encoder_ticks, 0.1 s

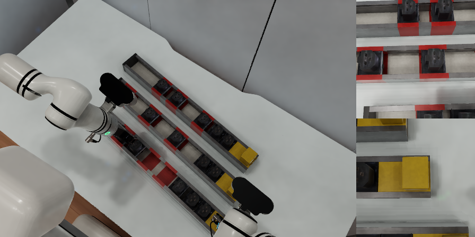R joints 67 65 -7 105 56 -36 -82, 284 -258 67, 13 -1 -99, -13 -99 0, 32. L joints -59 -86 151 103 -49 -71 -84, 335 114 104, 30 -4 -95, -14 -99 0, 43. Camera 135 -207 990, 33 24 -91, 58 -81 0
2810,2787,1963,3246,2683,1638,1119,32,1379,1064,3761,3217,1490,1238,1095,43

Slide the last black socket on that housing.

2810,2787,1963,3246,2683,1638,1119,19,1433,1093,3739,3228,1500,1242,1138,44
